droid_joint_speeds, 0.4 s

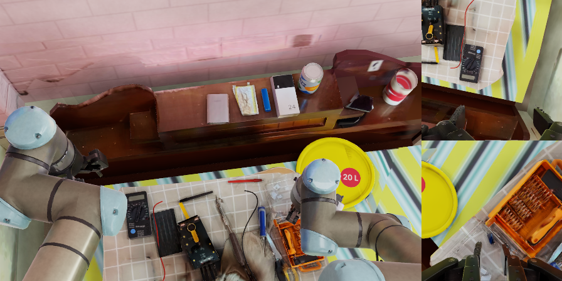R joints 82 -72 137 -156 -90 -62, 411 -232 42, 0 0 -100, -81 58 0, 28. L joints 73 -91 115 -114 -91 -31, 470 300 260, 0 0 -100, -26 97 0, 88. Camera 168 21 1267, 35 -3 -94, -7 -100 0

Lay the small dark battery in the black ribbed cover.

[-0.01, 0.07, -0.02, -0.03, 0.00, 1.33, 0.68, 0.00, 0.00, 0.00, 0.00, 0.00, 0.00, 0.00]
